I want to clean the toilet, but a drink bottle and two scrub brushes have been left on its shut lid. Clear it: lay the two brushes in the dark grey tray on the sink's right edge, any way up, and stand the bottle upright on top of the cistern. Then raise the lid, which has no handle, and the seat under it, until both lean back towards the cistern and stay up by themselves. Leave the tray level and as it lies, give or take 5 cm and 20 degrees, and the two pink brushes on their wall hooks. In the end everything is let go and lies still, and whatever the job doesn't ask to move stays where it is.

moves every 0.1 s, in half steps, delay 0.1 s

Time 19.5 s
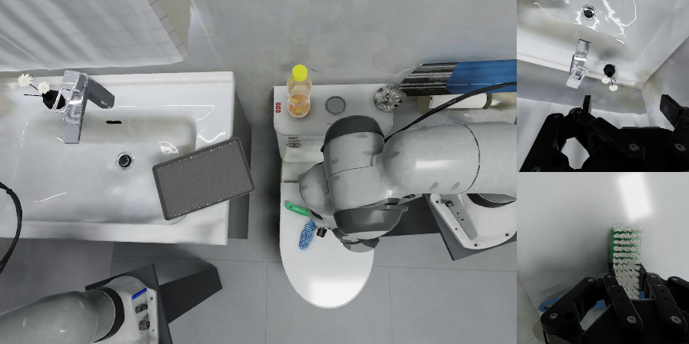C576 R533813273513599495463500407031e530644282 L344622294483586547405498468088e405582154

R500458500
R498414502
R496388502500496500490
R490366503500492498490
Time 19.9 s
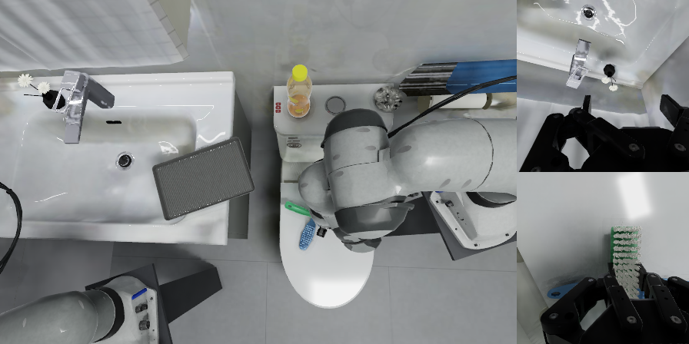C576 R532803273512599496464500407031e530633282 L344622294483586547405498468088e405582154

R486360505500490496490
R477360506500488496490
R479360506500486496490
R479364506500484496490
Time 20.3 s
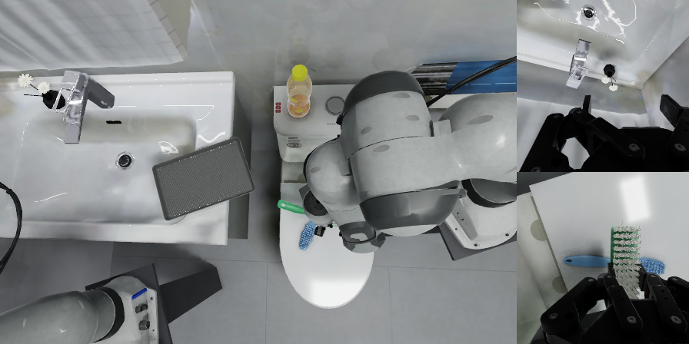C576 R528778274514599497470501404031e534608282 L344622294483586547405498468088e405582154

R480362504500482496490
R479362506500482496490
R479362506500482496490
R475364508498482496490
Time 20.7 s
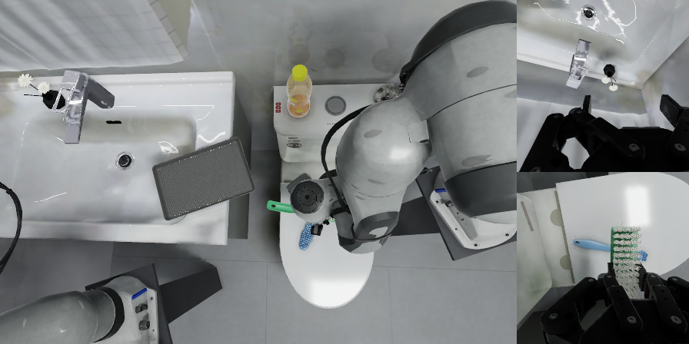C576 R522747275516599499485502401031e552579285 L344622294483586547405498468088e405582154

R473366508498480496490
R465370513500480496490
R459374517500480496490
R442382523500480494490
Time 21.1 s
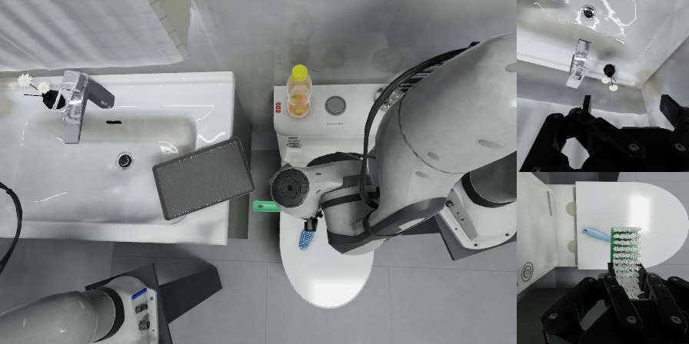C576 R514720277518598502500502400031e572564288 L344622294483586547405498468088e405582154

R433388533498482494490
R416404541498482494490
R410416545498482496490
R397438554500482496490
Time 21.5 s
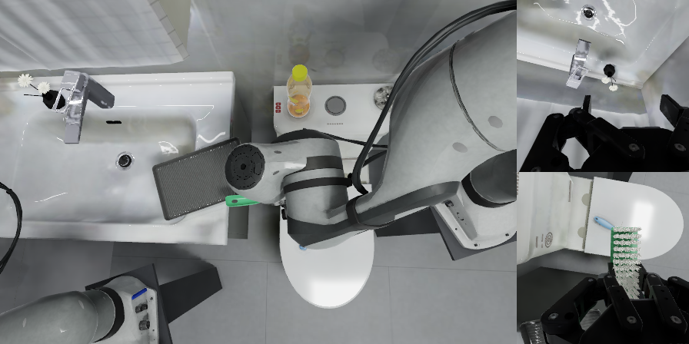C576 R501699283520598504512501401031e580560288 L344622294483586547405498468088e405582154

R391452561500484496490
R384474567500486494490
R382482569500486496490
R391496561502488496490
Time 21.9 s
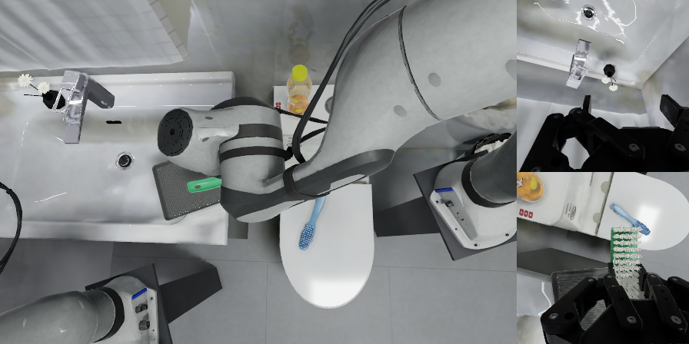C576 R476689297522597506526500403031e568567293 L344622294483586547405498468088e405582154

R401502554500490496490
R431506539500494498490
R452506528500496498490
R481500513
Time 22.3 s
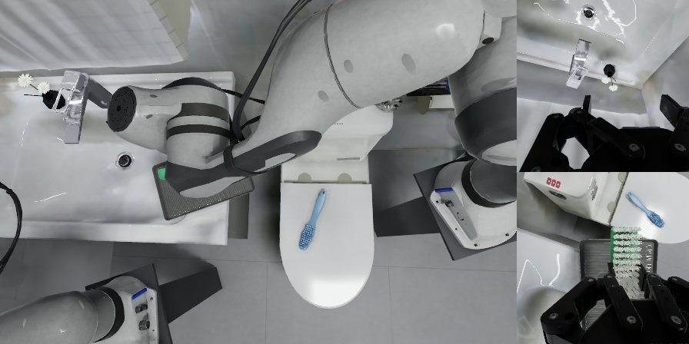C576 R459689307523597507531500405031e554577298 L344622294483586547405498468088e405582154

R494498502
hold
hold
hold
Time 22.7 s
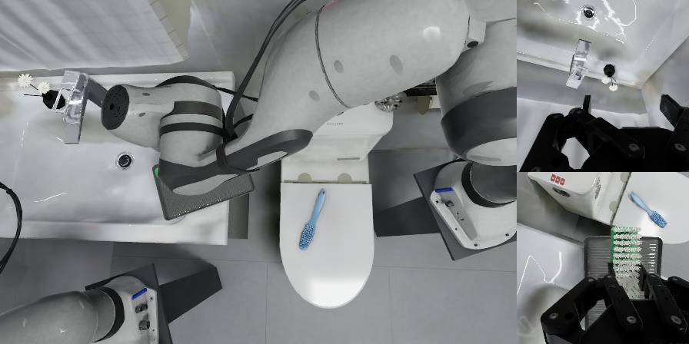C576 R457690308523597508532500405031e552579298 L344622294483586547405498468088e405582154

hold
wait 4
R486520501500500502490
R472542504500502504490
R459578505498502506490
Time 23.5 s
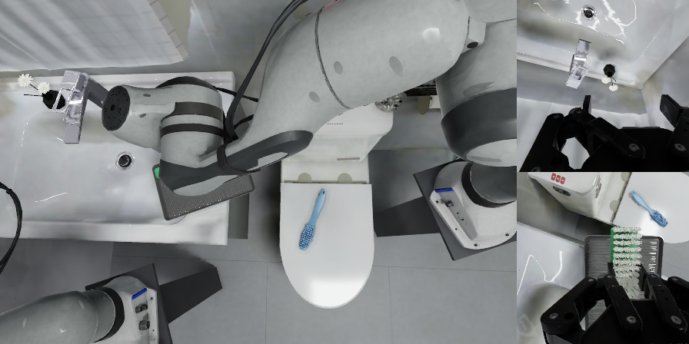C576 R456691308522597508532500405031e551581298 L344622294483586547405498468088e405582154

R455596506497502508490
R470584504498500506490
R484564503
R494540500
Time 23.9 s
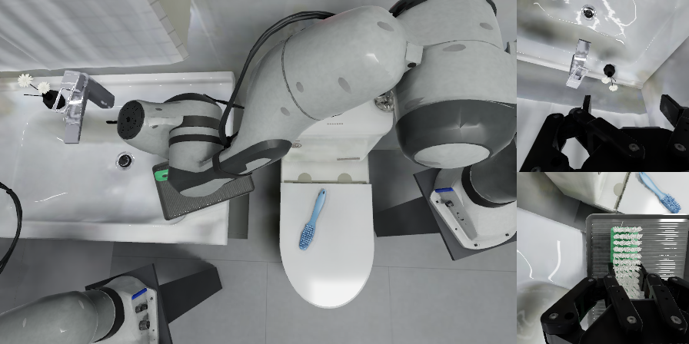C576 R449709309519598506531500405031e544590300 L344622294483586547405498468088e405582154

R494532500
R496520500
R496506502
R498498502
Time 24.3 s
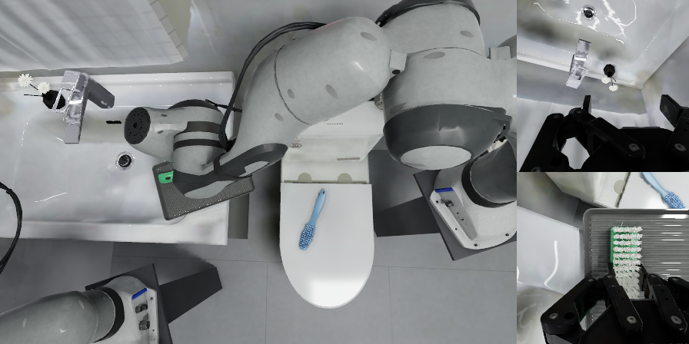C576 R449715309518598506532500405031e542593300 L344622294483586547405498468088e405582154

hold
hold
hold
R500500500500500500521
R500498500500500500521
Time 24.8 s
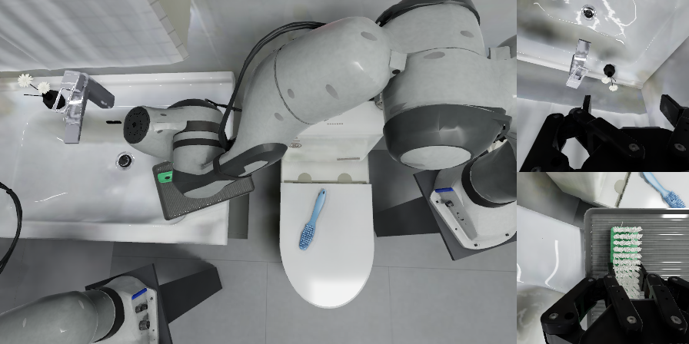C576 R448714309518598506531500405031e542593300 L344622294483586547405498468088e405582154

R500498500500500500521
R500498500500500500513
R502478498
R504454498
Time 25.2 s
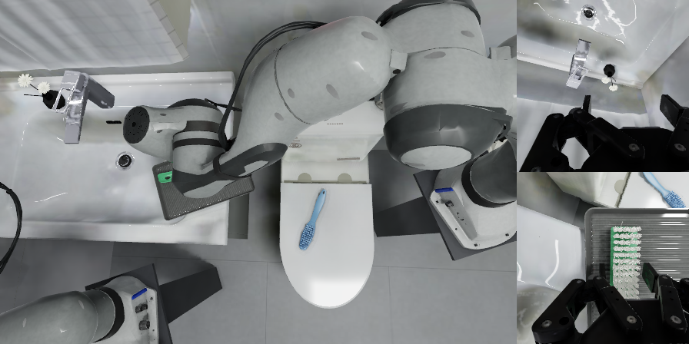C576 R448714309518598506531500405052e543592300 L344622294483586547405498468088e405582154

R537430491500498500500
R568428483500494500500
R606466475500488500500
R621498472500484500500
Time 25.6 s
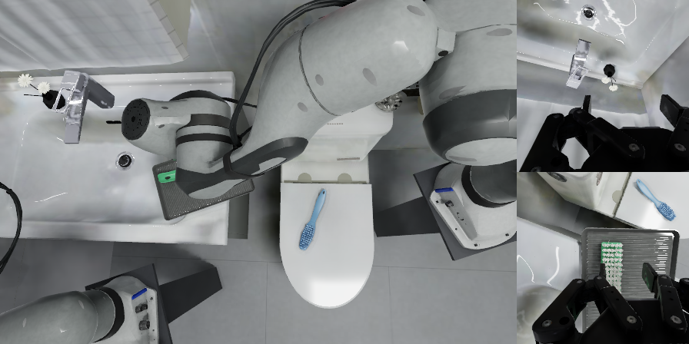C576 R455702308519598508533501406051e549583299 L344622294483586547405498468088e405582154

R623544468500480500500
R611558465500478502500
R591578461500476502500
R581590460500474500500
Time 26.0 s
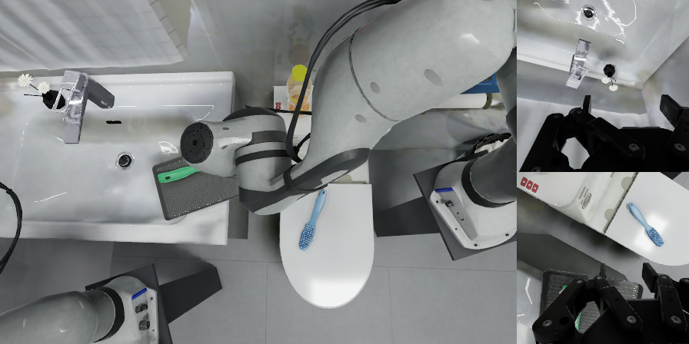C576 R481709300518598511548501412051e561571296 L344622294483586547405498468088e405582154

R567602461500474500500
R557608461500474500500
R549612462502472502500
R545614462502472500500
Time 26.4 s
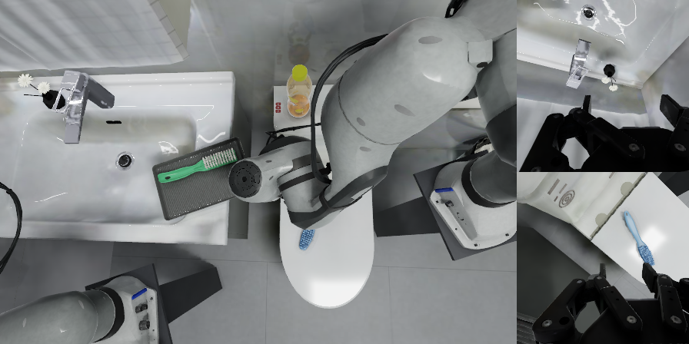C576 R496730292516598514565500424051e557575295 L344622294483586547405498468088e405582154

R541616461502472500500
R537618465502472500500
R535618465502474502500
R533618463502476500500
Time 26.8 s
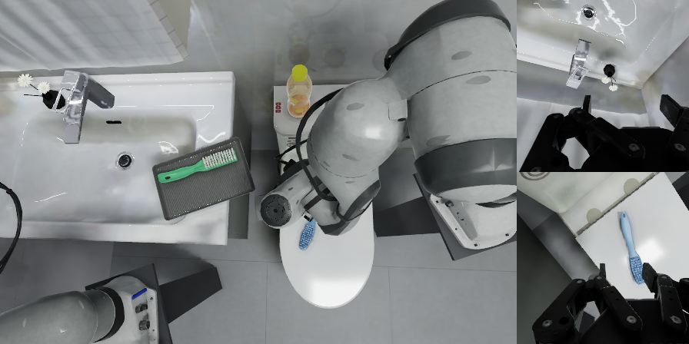C576 R506754284514597518579500439051e545588289 L344622294483586547405498468088e405582154

R533618461502478500500
R533620463502478500500
R533620465500480502500
R533620467500482502500
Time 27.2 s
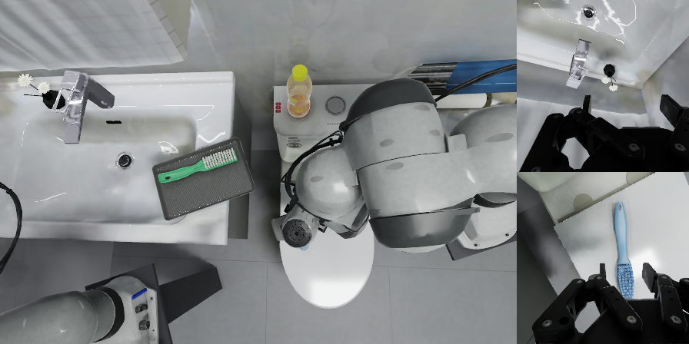C576 R514778276512597521588500453051e535608276 L344622294483586547405498468088e405582154

R522612482500488502500
R517604493502494502500
R504574504
R502552506
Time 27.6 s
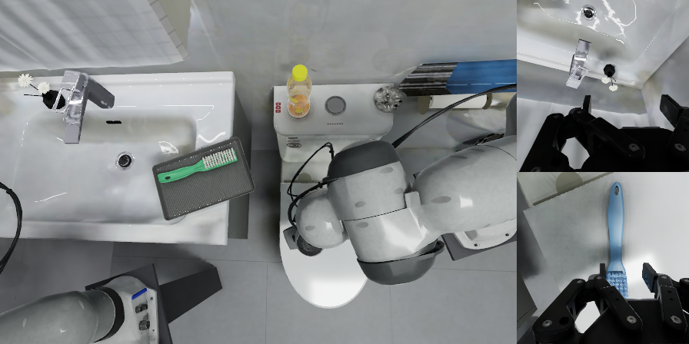C576 R520799273510597523592500460051e533628265 L344622294483586547405498468088e405582154

R496520504
R498508500
hold
hold
